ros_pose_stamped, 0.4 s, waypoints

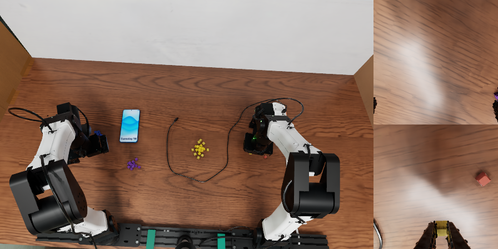R 317 -242 44, 3 0 -100, -16 -99 -1, 7. L 250 355 87, -1 -1 -100, 39 -92 0, 95. Camera -13 16 884, 46 0 -89, 5 -100 2
right_pose: {position: {x: 0.3172, y: -0.2424, z: 0.0444}, orientation: {x: -0.997, y: 0.080, z: -0.013, w: 0.002}}
right_gripper: {position: 0.0068}
left_pose: {position: {x: 0.2504, y: 0.3551, z: 0.0866}, orientation: {x: 0.980, y: 0.197, z: -0.006, w: 0.003}}
left_gripper: {position: 0.0946}

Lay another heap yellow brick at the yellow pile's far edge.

right_pose: {position: {x: 0.3571, y: -0.0819, z: 0.0603}, orientation: {x: -0.997, y: -0.075, z: -0.028, w: 0.007}}
right_gripper: {position: 0.0002}
left_pose: {position: {x: 0.2505, y: 0.3552, z: 0.0864}, orientation: {x: 0.980, y: 0.196, z: -0.007, w: 0.004}}
left_gripper: {position: 0.0947}
